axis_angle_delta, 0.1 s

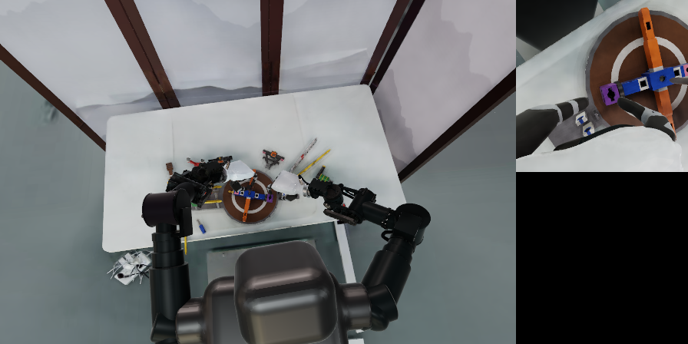R 378 -57 103, -20 30 -93, 51 85 16, 29, tips -30 130 184, -36 174 192, -34 130 137, -57 133 135, -75 133 133. L 413 39 123, -46 -24 -85, 51 -86 -3, 16, tips 46 132 180, 53 165 188, 48 129 136, 70 130 131, 89 132 128. Camera 40 19 1244, 36 -2 -93, -8 -100 -2

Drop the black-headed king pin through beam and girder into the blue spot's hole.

right gripper: 3.3; thumb: 0.0 0.0 0.0; index: 0.0 0.0 0.0
left position: -0.1 0.1 -0.5; rotation: 0.71 0.02 -0.71 1.4; gripper: 0.0; thumb: 0.0 0.0 0.0; ring: 0.0 0.0 0.0
